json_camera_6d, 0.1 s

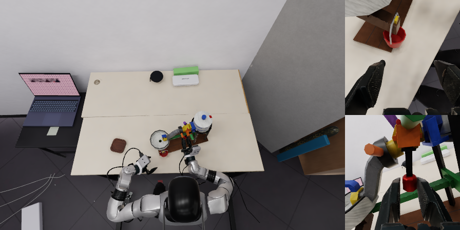R 72 133 1002, -25 -93 28, 87 -9 48, 23. L -116 278 1000, 68 -10 73, 57 70 -43, 70. Camera 1116, -1 -44 -90
{"right": {"position": [0.072, 0.133, 1.002], "rotation": [0.424, -0.365, -0.829, 0.871, -0.088, 0.484], "gripper": 0.023}, "left": {"position": [-0.116, 0.278, 1.000], "rotation": [0.469, -0.709, -0.526, 0.568, 0.698, -0.435], "gripper": 0.070}}

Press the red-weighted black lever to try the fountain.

{"right": {"position": [0.065, 0.132, 0.998], "rotation": [0.577, -0.374, -0.727, 0.784, 0.002, 0.621], "gripper": 0.023}, "left": {"position": [-0.116, 0.278, 1.000], "rotation": [0.468, -0.710, -0.527, 0.568, 0.698, -0.436], "gripper": 0.070}}
